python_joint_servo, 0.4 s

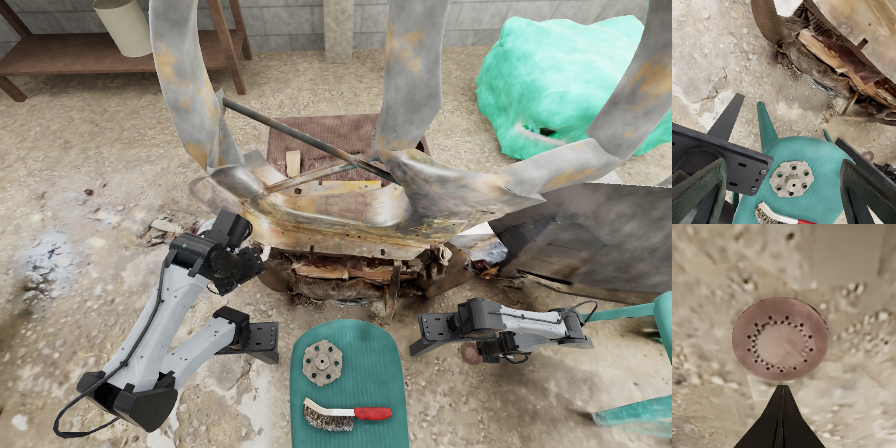R joints -96 194 87 14 0 0, -22 -557 72, 1 6 -100, -100 9 -1, 0. L joints -22 48 56 -85 0 -50, 122 260 680, 21 -8 -98, 44 -88 17, 74. Camera -160 48 1379, 52 -3 -86, -5 -100 0
right.servo_j([-1.668, 3.381, 1.515, 0.237, -0.004, -0.008])
right.gripper.move(0.000)
left.servo_j([-0.390, 0.840, 0.969, -1.478, 0.001, -0.867])
left.gripper.move(0.074)

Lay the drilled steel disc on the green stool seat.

right.servo_j([-1.663, 3.457, 1.569, 0.280, -0.004, -0.003])
right.gripper.move(0.079)
